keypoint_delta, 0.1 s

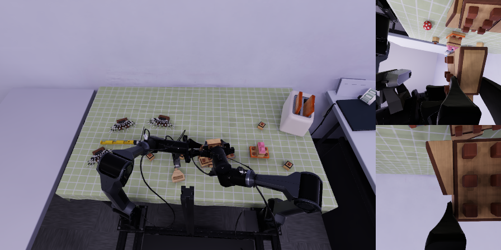R 98 818 463, -9 49 86, -99 2 -11, 63. L 38 856 453, 94 33 5, -11 16 98, 31. Camera 1016, -2 82 57, 100 2 0

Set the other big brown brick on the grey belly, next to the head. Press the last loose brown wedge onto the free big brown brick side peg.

R500499499450501495532498502 L502502502504494470497503531
